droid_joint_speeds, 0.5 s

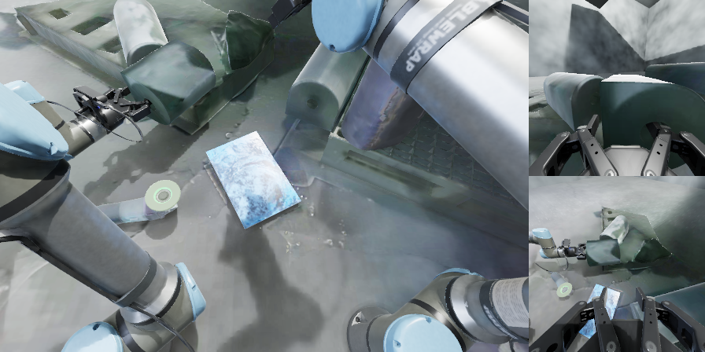R joints -60 -89 -85 -58 102 -14, 581 -51 489, 44 49 -75, 74 -67 0, 58. L joints -51 -115 -98 -169 -22 200, 681 362 208, 85 -51 -11, -51 -86 0, 88. Camera 72 2 745, 49 -3 -87, -2 -100 2

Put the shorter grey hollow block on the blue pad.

[0.00, 0.00, 0.00, 0.00, 0.00, 0.00, 0.34, 0.01, -0.08, 0.12, -0.15, 0.05, 0.11, 0.00]
